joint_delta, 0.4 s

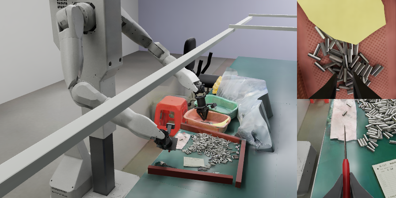R joints -24 -28 36 54 0 16 69, 566 -164 86, -4 79 -62, 100 5 0, 10. L joints 34 42 -61 -62 63 45 -3, 621 349 53, 27 -7 -96, -24 -97 0, 23. Torso joints -125. Base. Camera 1043 -1500 873, -39 85 -34, 91 42 0

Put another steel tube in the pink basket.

R500500500500500500500490 L515535464425538503480502 B500500500
